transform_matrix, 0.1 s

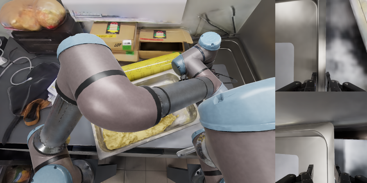R 298 -535 104, 39 -2 -92, -92 -6 -39, 44. L 500 -305 58, 1 -21 -98, -7 97 -21, 20. Camera 81 2 769, 43 4 -90, 4 -100 -3
right matrix: 0.047 -0.918 0.393 0.298 -0.998 -0.059 -0.020 -0.535 0.042 -0.391 -0.919 0.104; gripper: 0.044
left matrix: -0.998 -0.066 0.010 0.500 -0.066 0.975 -0.214 -0.305 0.004 -0.214 -0.977 0.058; gripper: 0.020

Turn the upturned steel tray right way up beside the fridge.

right matrix: 0.045 -0.919 0.391 0.296 -0.998 -0.057 -0.019 -0.535 0.040 -0.389 -0.920 0.108
left matrix: -0.998 -0.065 0.011 0.499 -0.066 0.976 -0.205 -0.304 0.003 -0.205 -0.979 0.053; gripper: 0.000
